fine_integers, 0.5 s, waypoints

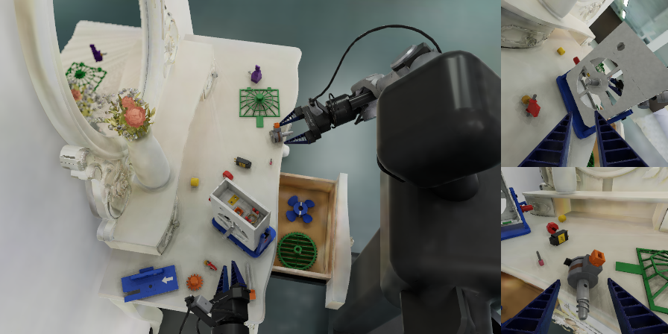R 282 -420 26, 89 41 -21, 43 -90 2, 65. L 377 52 91, 23 -96 -14, -64 -26 73, 31. Camera 280 334 1124, 7 -49 -87, -99 -14 0
28157,-42026,2621,-21988,-5099,-17885,6531,37682,5216,9068,17126,-4461,7249,3130

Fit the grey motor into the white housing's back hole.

28937,-41509,2355,-21992,-5119,-17854,6410,37695,5216,9074,17118,-4447,7269,3178
